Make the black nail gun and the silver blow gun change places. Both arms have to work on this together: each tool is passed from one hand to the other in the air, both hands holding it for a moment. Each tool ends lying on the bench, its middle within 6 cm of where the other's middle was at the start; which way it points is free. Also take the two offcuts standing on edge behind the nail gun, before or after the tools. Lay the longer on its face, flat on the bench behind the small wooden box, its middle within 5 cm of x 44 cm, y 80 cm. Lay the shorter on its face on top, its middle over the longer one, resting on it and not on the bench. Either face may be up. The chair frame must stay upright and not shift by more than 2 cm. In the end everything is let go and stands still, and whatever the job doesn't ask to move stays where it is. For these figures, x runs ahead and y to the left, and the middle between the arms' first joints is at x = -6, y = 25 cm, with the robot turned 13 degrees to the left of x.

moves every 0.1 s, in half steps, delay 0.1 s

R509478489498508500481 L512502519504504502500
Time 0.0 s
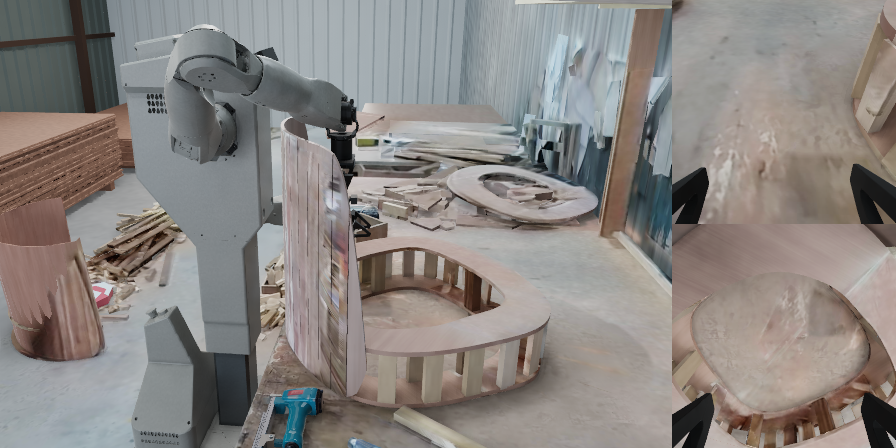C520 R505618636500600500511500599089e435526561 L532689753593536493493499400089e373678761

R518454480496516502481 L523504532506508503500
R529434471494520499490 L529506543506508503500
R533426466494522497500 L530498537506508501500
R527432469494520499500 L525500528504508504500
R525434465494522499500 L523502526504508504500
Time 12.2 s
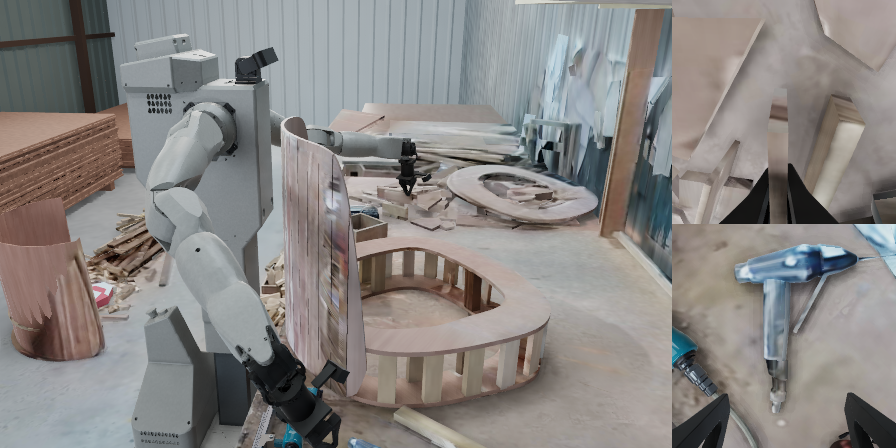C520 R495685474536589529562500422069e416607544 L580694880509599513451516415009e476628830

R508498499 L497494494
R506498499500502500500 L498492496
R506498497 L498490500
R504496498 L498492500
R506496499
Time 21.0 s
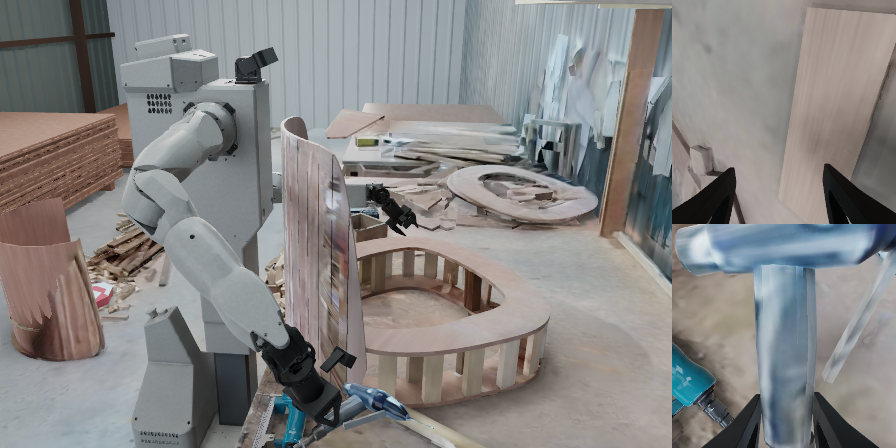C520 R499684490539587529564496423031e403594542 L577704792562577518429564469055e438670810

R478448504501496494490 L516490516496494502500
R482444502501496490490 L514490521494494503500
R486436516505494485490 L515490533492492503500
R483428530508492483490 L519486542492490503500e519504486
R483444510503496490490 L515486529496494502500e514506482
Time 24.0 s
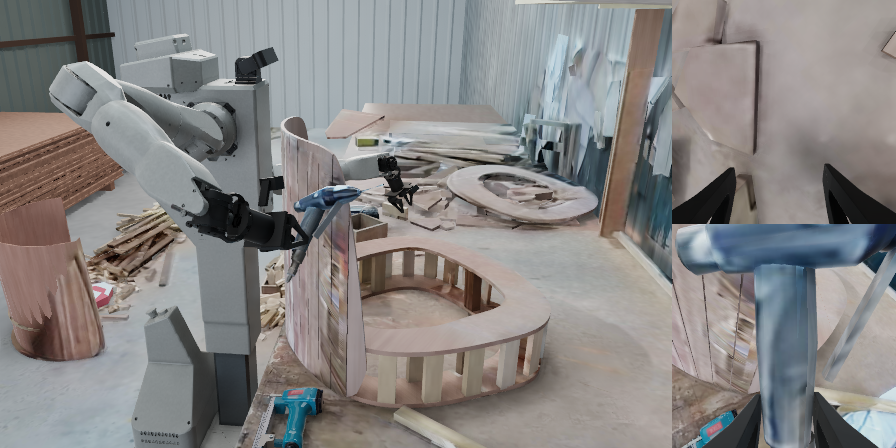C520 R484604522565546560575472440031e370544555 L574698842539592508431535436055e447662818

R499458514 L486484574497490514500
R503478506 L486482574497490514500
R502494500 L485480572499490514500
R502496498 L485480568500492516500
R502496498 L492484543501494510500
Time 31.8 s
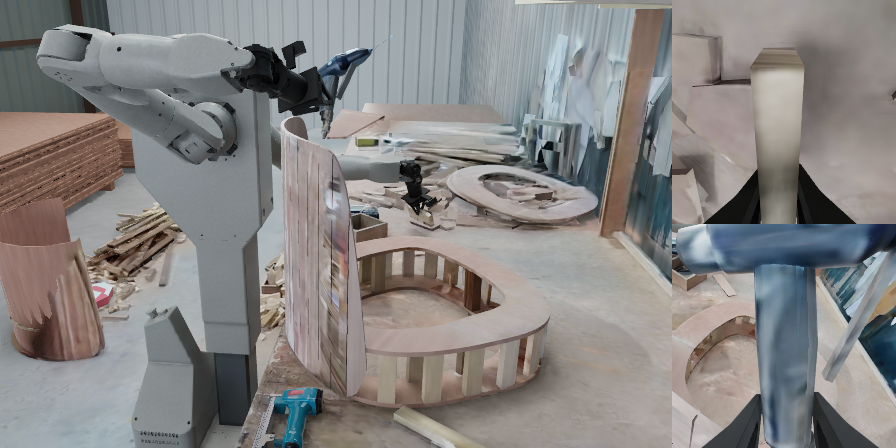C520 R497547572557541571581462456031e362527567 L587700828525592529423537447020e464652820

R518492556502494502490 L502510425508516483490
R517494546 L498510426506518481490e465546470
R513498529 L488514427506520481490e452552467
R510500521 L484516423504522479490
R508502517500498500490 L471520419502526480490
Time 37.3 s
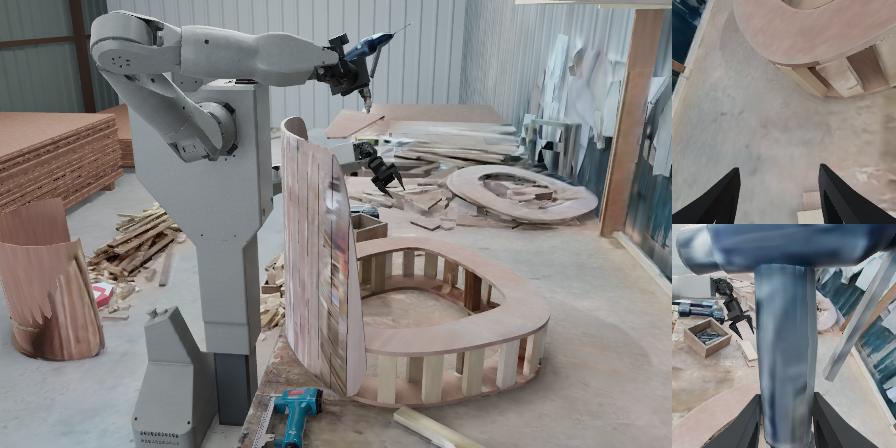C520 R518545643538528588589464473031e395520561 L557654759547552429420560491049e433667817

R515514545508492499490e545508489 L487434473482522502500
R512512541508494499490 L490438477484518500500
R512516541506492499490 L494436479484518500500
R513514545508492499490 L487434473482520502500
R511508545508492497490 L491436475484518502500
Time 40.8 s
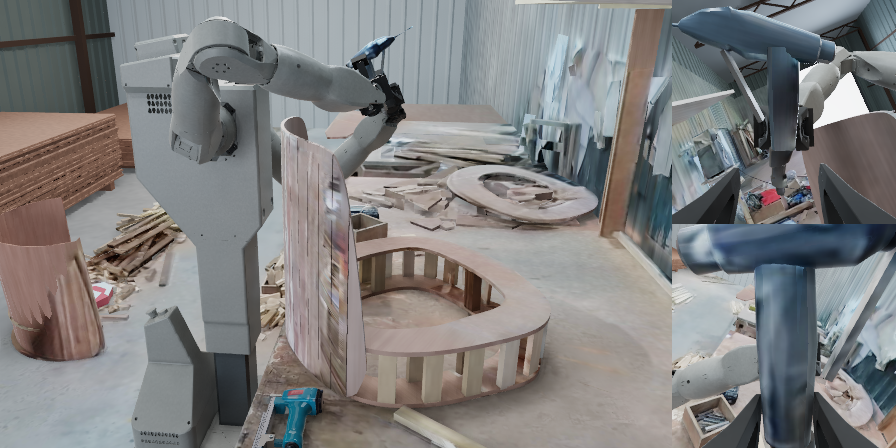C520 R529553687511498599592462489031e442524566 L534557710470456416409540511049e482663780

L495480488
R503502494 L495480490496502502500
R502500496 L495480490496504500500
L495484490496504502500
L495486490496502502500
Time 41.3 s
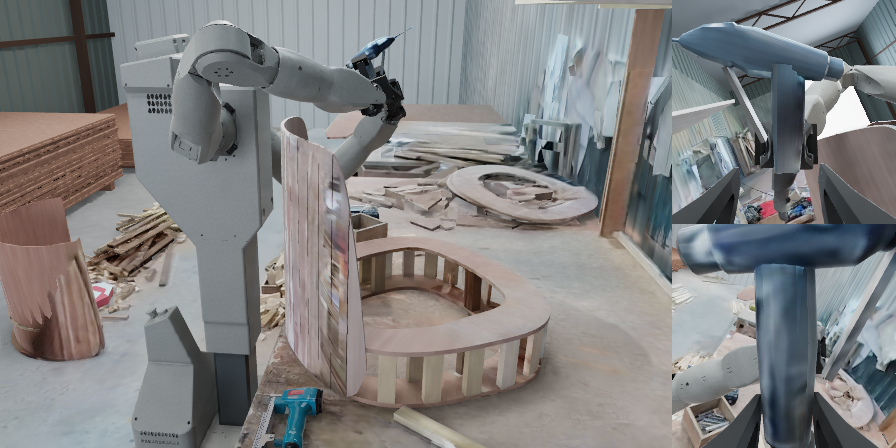C520 R529553687511497599592462489031e443526565 L533553708469453417409539511049e484662776

Re501514492 L497486492
Re503516490 L495486492496502502500
R504500498 L497490494
R504502498 L498494496
hold
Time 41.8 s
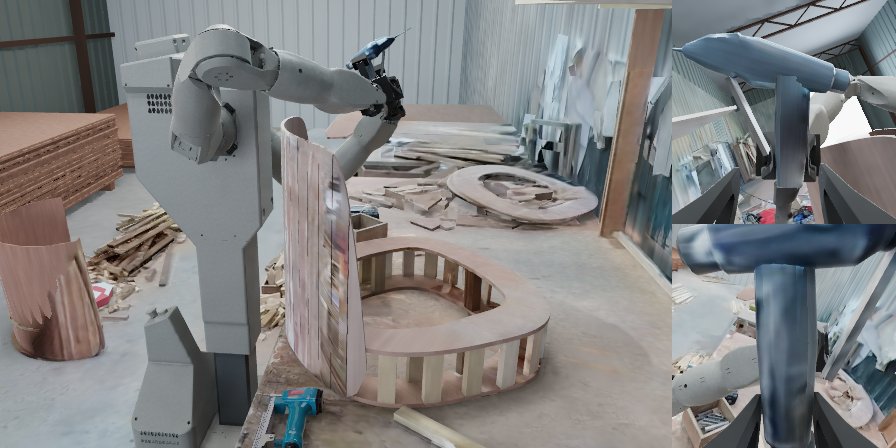C520 R529554686511497599592462489031e443527564 L532551707470450419408538511049e484662774

hold
hold
hold
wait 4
L486490483500500496500
L470478465499500494500
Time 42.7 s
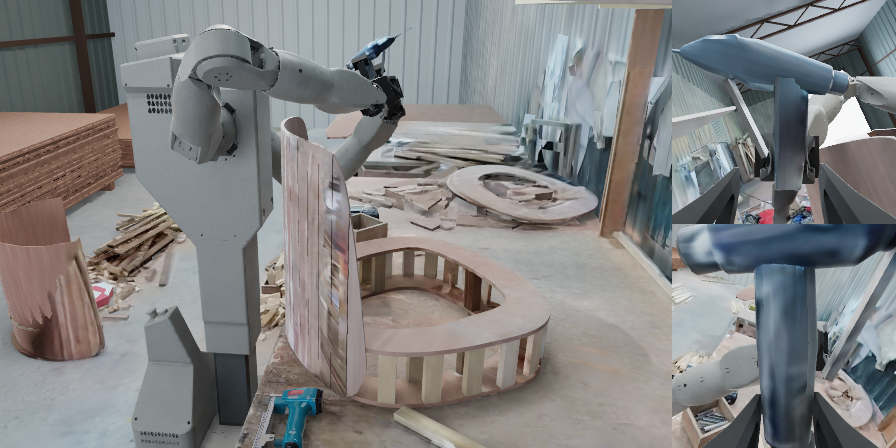C520 R529553686511497599592462489031e443527564 L532550706470450419408538511049e485662772

L461470452497500492500
L463470456497500492500
L479480472
L486484477
L487484475
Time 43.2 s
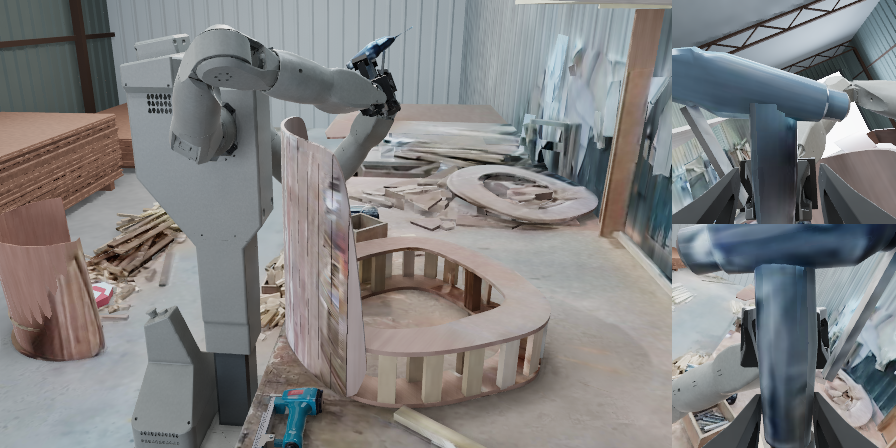C520 R529553686511497599592462489031e443527564 L525544697467450420410542511049e488661767

L487486473
L488486479
L495492486
L497494490
L497494490
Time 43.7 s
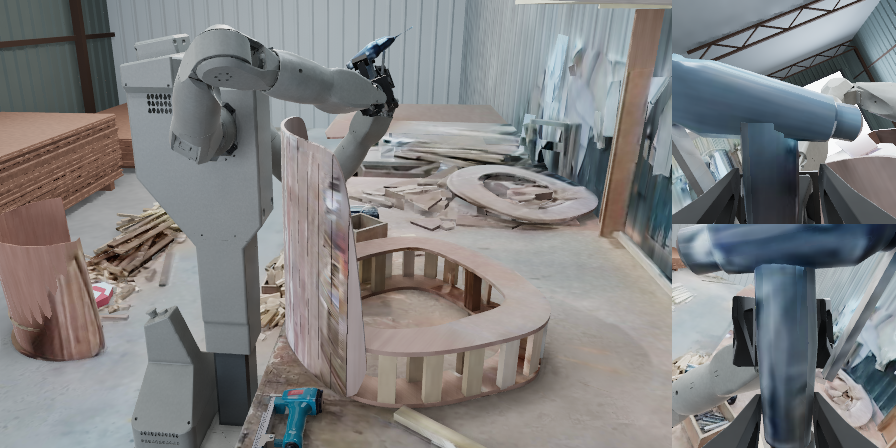C520 R529553686511497599592462489031e443527564 L523542692467450420410542511049e489660764

L495494486
L493492487
L495492486
L497494492
L500498496500498498460
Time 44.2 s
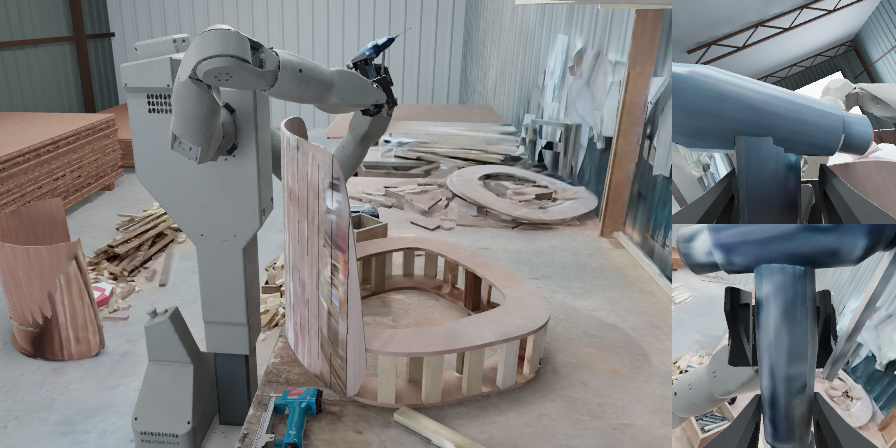C520 R529553686511497599592462489031e443527564 L522540690467450420410542511049e490659763

L500500500500498498460
L500502500500500498465
L500504500502500498466
L498502500502500498466
L498502500502500498466
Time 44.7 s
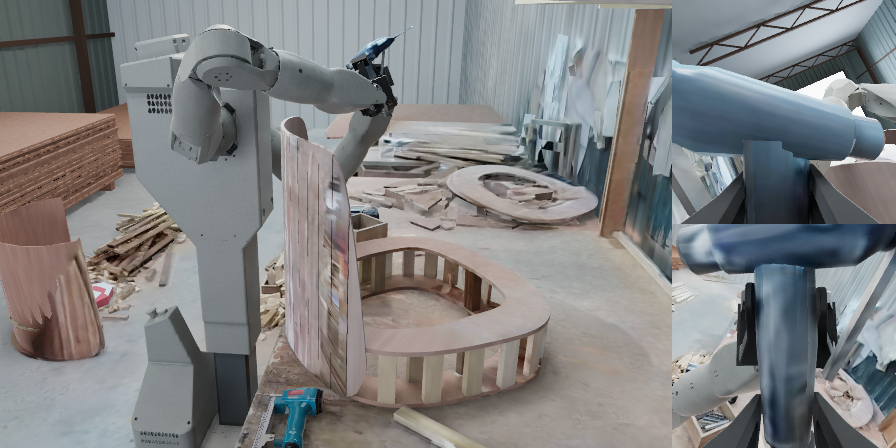C520 R529553686511498599592462489031e443527564 L522539689468450420410541510035e490659762

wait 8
R500500500500500500536
R500500500500500500536
R500500500500500500531
R492508501498496498511 L502496500
R492510501 L502496502
R492510501
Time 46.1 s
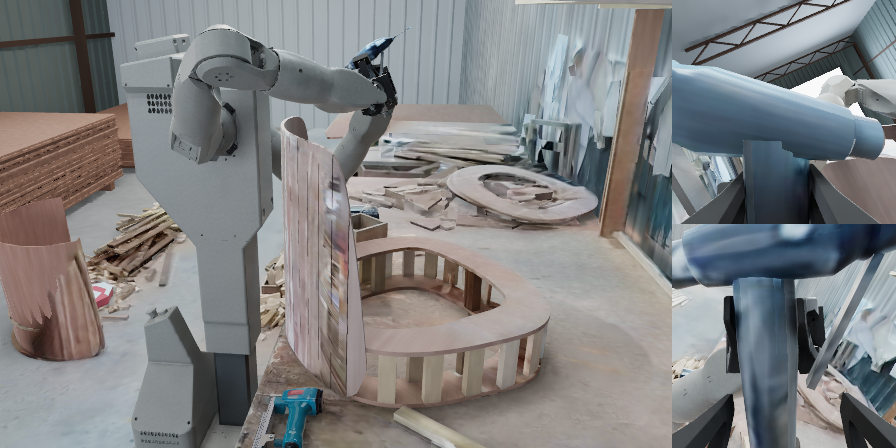C520 R530552686512495599592462487064e443527563 L522540689467452419410543511035e490659763

R492512501496496500500
R486506481494500501500 L510518517504500502490
R480500462492502501500 L517540530512500501490
R474492448492502499500 L522562534522500500490
R470486449494502497500 L526570534526500501490
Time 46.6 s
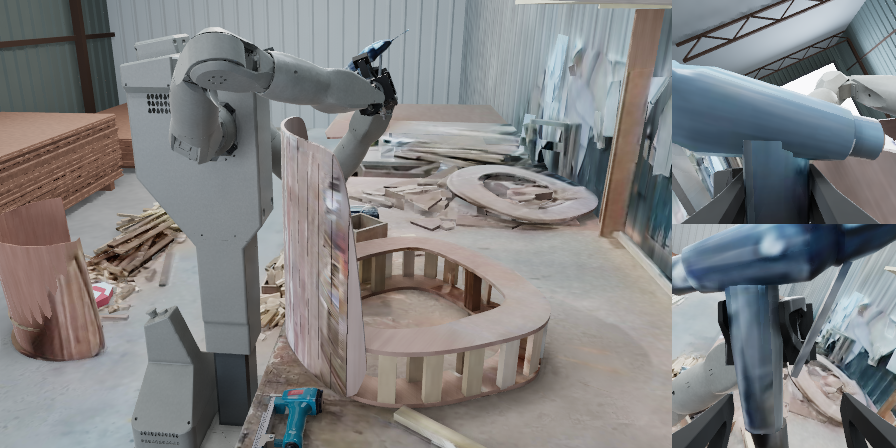C520 R529550680516497599592463484064e438529560 L521545693464458416412544516035e490658769

R474490459494502499500 L525572528530500501490
R474496466494500501500 L523572526530498499490
R479500476494498499500 L523572526532498499490
R480504484494498499500 L523572524532500499490
R482506486494498499500 L523572526532500499490
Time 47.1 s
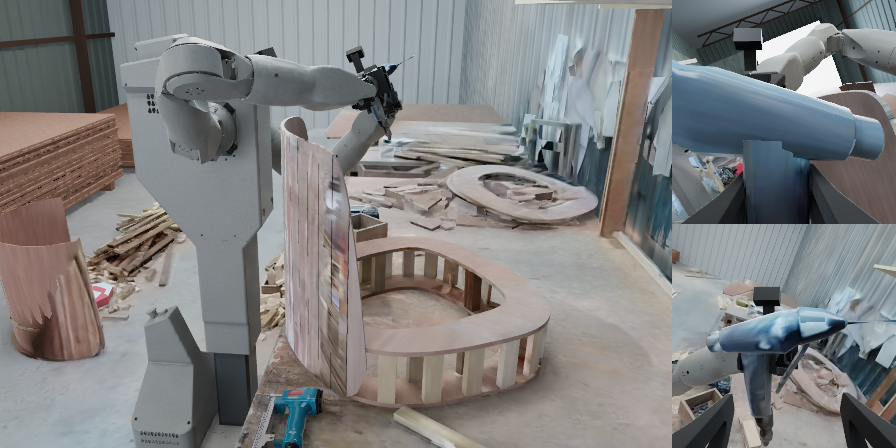C520 R526547672520498598591463481064e429534555 L527564699464481409412538527035e487656787

R482506486494498499500 L523570526530500499490
R484506486494498501500 L523570528528500499490
R485506488494498501500 L523568530528500499490
R485508494494498499500 L523568530528500499490
R488510499494496499500 L521566532528498497490
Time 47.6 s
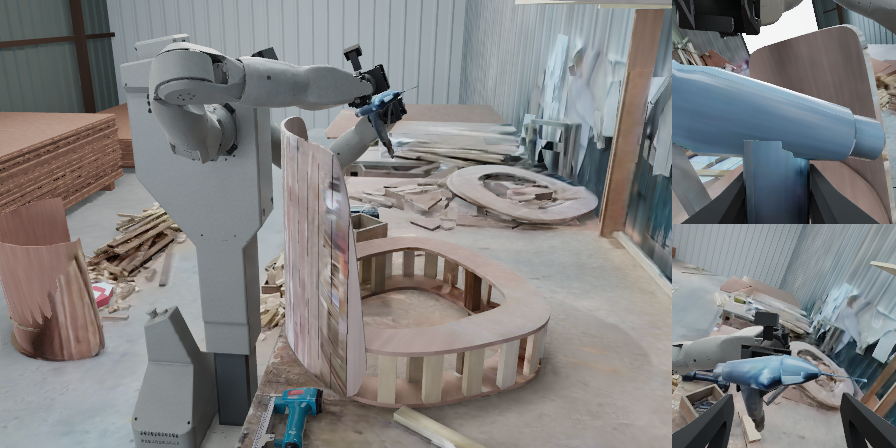C520 R525546668521499598591463480064e425536553 L531582705462505408413530538035e484651801

R488512501496496500500 L521562532528498497490
R490512503496496500500 L520562534526498497490
R490512503494496501500 L520560534526500497490e491454565
R490512503494496501500 L520562534526500497490e491448567
R490512501496496500500 L520560540526498497490
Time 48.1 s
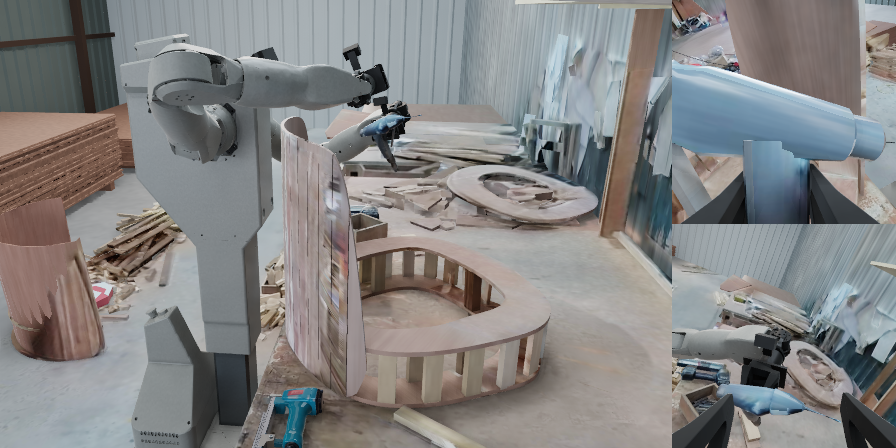C520 R525546668521500598591463480064e425536553 L534600711461527412413521545035e481644813

R490512501 L521558544524494496490
R490512503496496500500 L518560538522496496490
R490512503496496500500 L512564537522498498490e483456552
R490512503496496498500 L512566537522496498490e482452554
R490514503494496499500 L515558545522494496490
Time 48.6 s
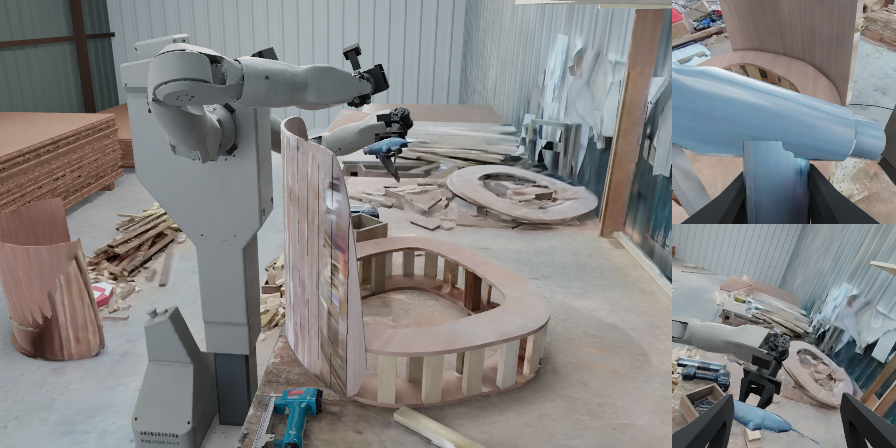C520 R525546668521499598591463480064e425536553 L537618719462544418413513547035e478636824

R490514503494496501500 L517550550519492494490
R490512503496496500500 L511556543520492496490
R490512503 L506564540520494496490e478468539
R490512503496496500500 L504566540518494496490e476464539
R490514503494496501500 L505562544518492496490
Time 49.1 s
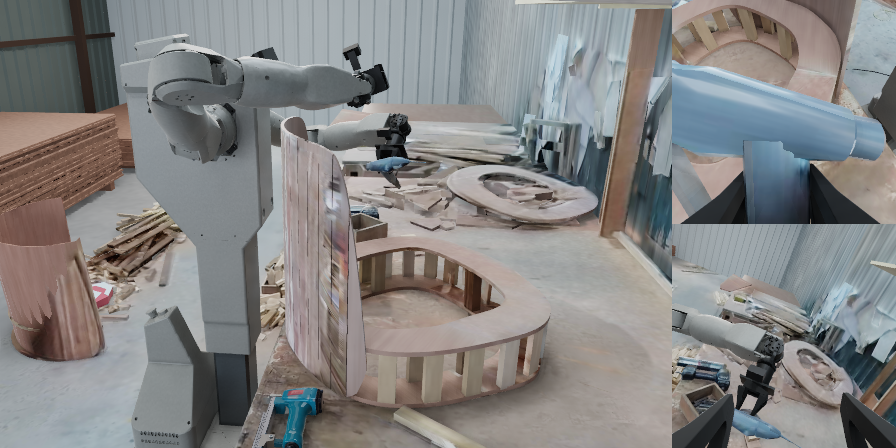C520 R525546668521500598591463480064e425536553 L539631728469557424411510544035e473629832

R490512503494496501500 L511550545517490492490
R490512503496496498500 L506556542517492494490
R490512503496496498500 L500566540516492496490
R490514503496496500500 L498570538516492496490
R490514503496496500500 L498572538516492496490e472484525
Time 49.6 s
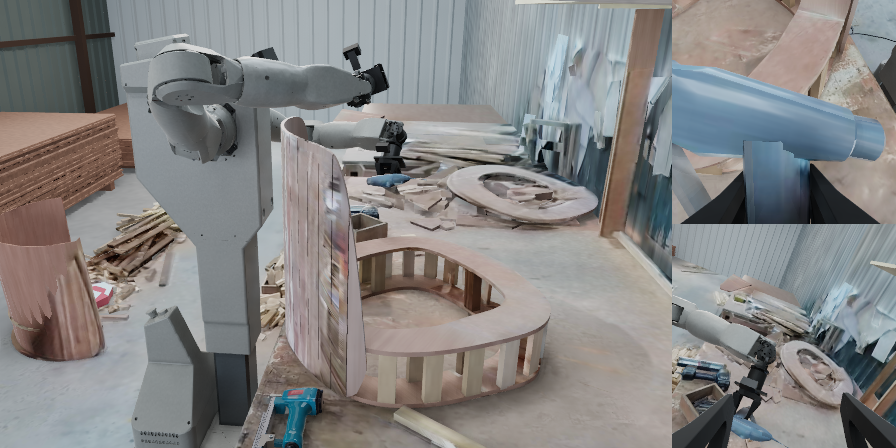C520 R525546668521500598591463480064e425536553 L541647739478570432408509538035e467625839

R490514503494496501500 L500568538515492494490e476484523
R490514503494496501500 L500564538515492494490
R490512503496496500500 L504558536515490492490
R490512501496496500500 L501564532515492494490
R490514503496496498500 L501570528516492496490
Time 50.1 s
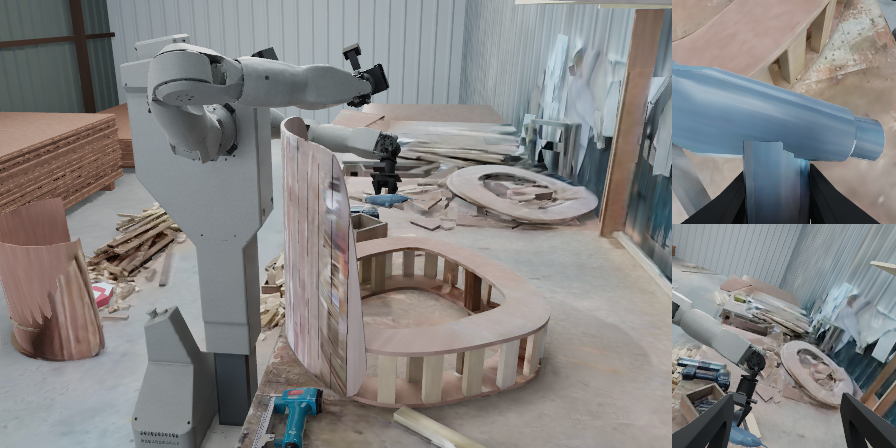C520 R525546668521500598591463480064e425536553 L542663747487579441406509533035e461623843

R490514503496496498500 L501572526516492496490
R490514503494496501500 L502574522516492496490
R490514503494496501500 L502574520518492496490
R492512503496496500500 L506572515515492494490
R492512501496496500500 L509570511515494494490
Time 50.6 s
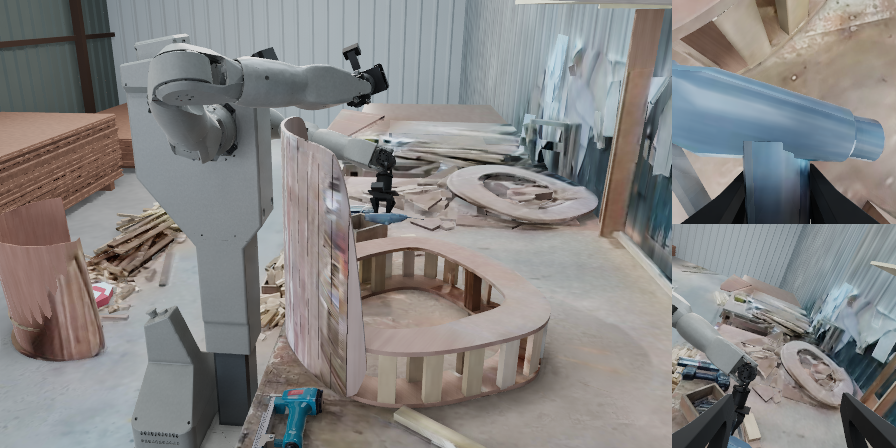C520 R525546668521500598591463480064e425536553 L542682753494588453404508528035e459625843

R492512501496496500500 L507572505514494497490
R490512503496496498500 L508572501512494497490
R490514503494496499500 L506574499512496497490e499542476
R492512503494496501500 L508572499512496497490e501542474
R492512503496496500500 L499548494
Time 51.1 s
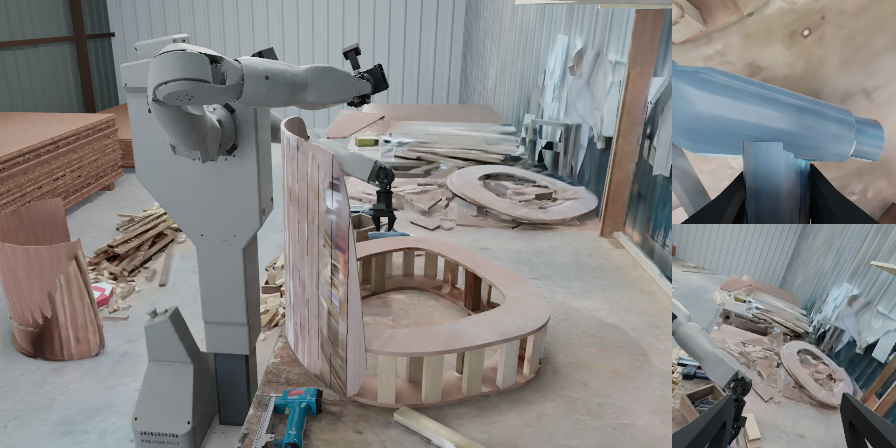C520 R525546669521500598591463480064e425536553 L545699755499593463404509525035e459631839

R490512501 L499540494
R490514501 L502542498504500500490
R492514503494496501500 L510538499
R492512503496496500500 L506528501
R490512503496496500500 L504522498502498500490
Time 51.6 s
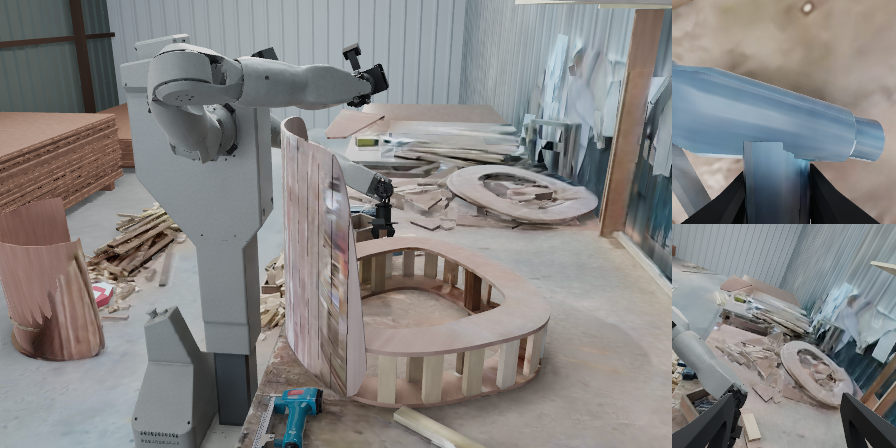C520 R525546668521500598591463480064e425536553 L543709754498594465403507524035e459636836

R492514501496496500500 L502520498
R492512501494496499500 L504520500
R492512503494496499500 L504516500
R490512503496496500500 L504516502
R490514503 L502516500
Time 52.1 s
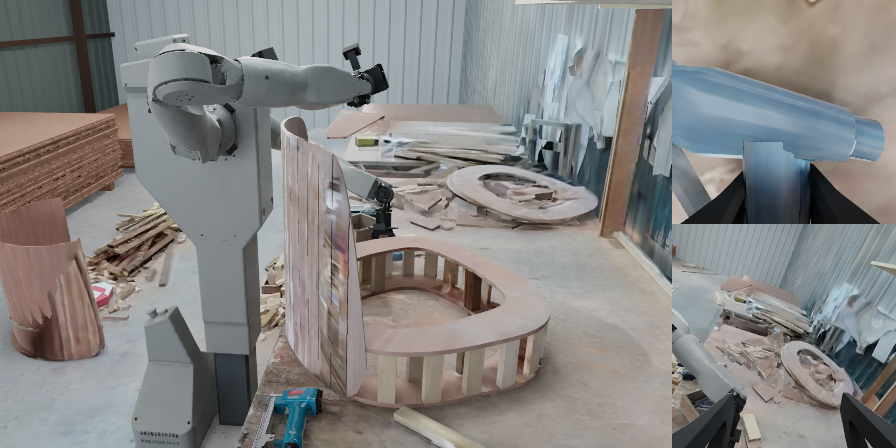C520 R525546669521500598591463480064e425536553 L544714754499594466403507523035e459638835

R490514503496496500500 L502514500
R492512503494496501500 L502514500
R492512503494496501500 L502510500
R492512501 L502504500502500498514
R490514501 L500502500502500498512
